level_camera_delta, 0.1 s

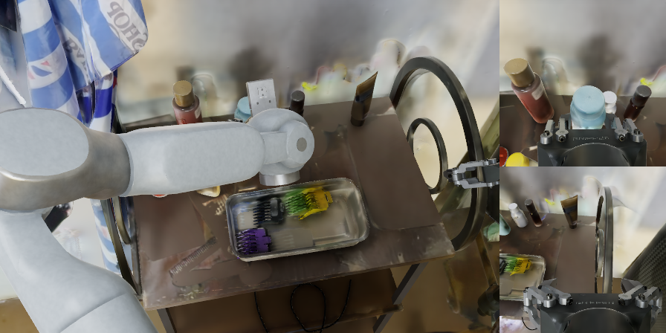R 360 730 481, -14 82 56, 97 1 24, 102. L -2 831 651, -13 71 69, 98 0 19, 52. Camera 957, 0 84 55, 100 0 0

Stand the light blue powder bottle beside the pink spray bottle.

L487500508501494500489
